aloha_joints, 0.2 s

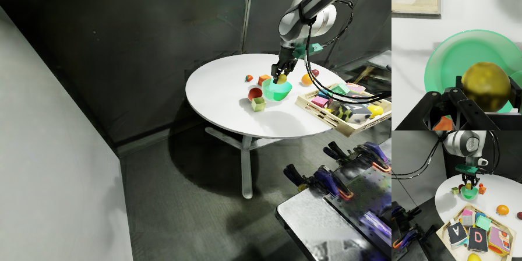R joints -16 38 3 -98 -1 134 -11, 649 -154 119, -2 1 -100, 2 100 1, 56. Camera 130 531 549, 66 -24 -71, -42 -90 -8
[-0.277, 0.661, 0.046, -1.708, -0.023, 2.342, -0.194, 0.63]

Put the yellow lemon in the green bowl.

[-0.278, 0.771, 0.041, -1.659, -0.028, 2.423, -0.196, 0.18]
